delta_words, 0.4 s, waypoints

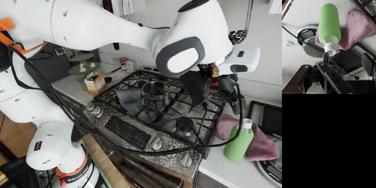R 271 319 357, 48 88 4, -5 -2 100, 60. Camera 583, -6 56 83, 99 10 0

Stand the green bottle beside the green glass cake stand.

R right 55 down 63 near 18 tipnear 1 cw 2 tipleft 1 open 1
